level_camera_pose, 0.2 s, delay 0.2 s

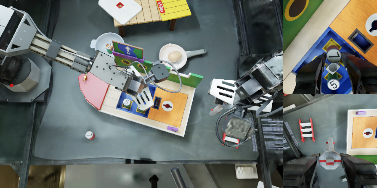R 251 607 159, 0 100 -1, -94 1 33, 38. L 17 756 238, 30 94 16, 46 0 -89, 27. Camera 825, 1 95 30, 100 -1 0
R563652290500600499406501533038 L504689310530594516546500411027

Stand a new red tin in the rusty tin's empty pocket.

R563652290500600499406501533027 L504690311530594516547500412016
